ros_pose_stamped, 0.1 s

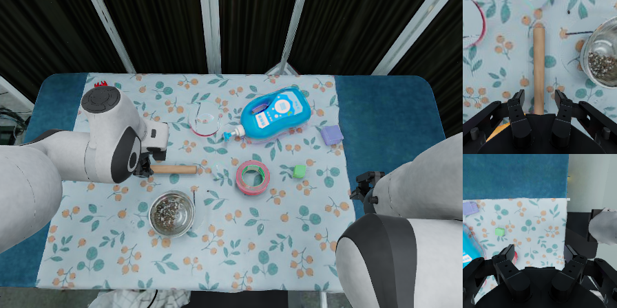R 329 -256 304, -1 -2 -100, -100 1 1, 85. L 514 227 86, 0 -1 -100, -100 -2 0, 54. Camera 241 -16 844, 37 1 -93, 4 -100 0
right_pose: {position: {x: 0.3295, y: -0.2563, z: 0.3043}, orientation: {x: 0.705, y: -0.709, z: 0.004, w: 0.009}}
right_gripper: {position: 0.0850}
left_pose: {position: {x: 0.5137, y: 0.2265, z: 0.0863}, orientation: {x: 0.714, y: -0.700, z: 0.002, w: 0.002}}
left_gripper: {position: 0.0538}

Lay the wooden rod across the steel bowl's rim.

left_pose: {position: {x: 0.5156, y: 0.2243, z: 0.0815}, orientation: {x: 0.715, y: -0.700, z: 0.000, w: -0.002}}
left_gripper: {position: 0.0540}
